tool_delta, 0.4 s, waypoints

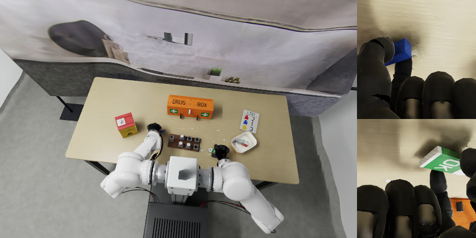R 268 1356 447, -45 87 23, -44 1 -90, 26, tips -38 -145 185, -23 -176 185, -25 -129 97, -21 -133 86, 2 -125 79. L -120 1355 587, 39 92 8, -51 14 85, 10, tips -27 138 198, -10 152 189, -20 121 109, -9 124 99, -1 122 84. Camera 1372, 1 89 46, 100 -1 0

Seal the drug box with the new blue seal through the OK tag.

R406466459487478479474i500500500m500500500l500500500 L415471457502457518490i500500500r500500500
